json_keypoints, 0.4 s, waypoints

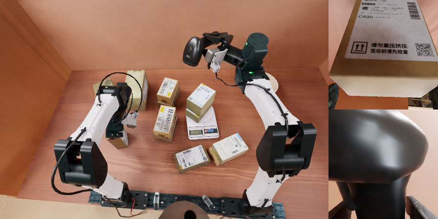R 532 -66 392, 54 84 7, 20 -21 96, 55. L 270 324 159, -13 47 -88, -96 -28 -1, 91. Camera -3 3 822, 49 12 -86, 7 -99 -9
{"right": {"points": [467.4, -166.8, 384.1, 524.5, -58.2, 356.7, 539.3, -73.6, 428.1]}, "left": {"points": [285.1, 268.0, 263.7, 216.2, 308.4, 158.2, 323.1, 339.4, 159.0]}}

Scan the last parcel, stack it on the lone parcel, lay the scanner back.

{"right": {"points": [467.5, -166.8, 384.1, 528.4, -62.3, 375.5, 535.4, -69.5, 409.3]}, "left": {"points": [283.9, 268.1, 212.8, 214.5, 308.5, 107.6, 321.7, 339.5, 108.0]}}
